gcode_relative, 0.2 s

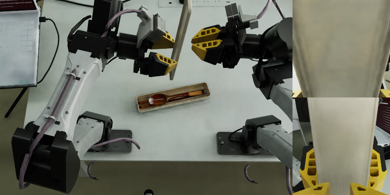R 166 -26 295, 0 100 5, 98 1 -20, 15. L 161 29 257, -4 -98 -21, -98 -1 20, 56. Camera -186 87 851, 36 0 -93, 2 -100 1

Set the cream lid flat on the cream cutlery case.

T1 G91 G1 X0.4 Y0.0 Z2.6 A0.6 B-0.8 C-0.5 S56.4
T2 G91 G1 X0.0 Y-0.6 Z0.0 A0.0 B0.0 C0.0 S44.8
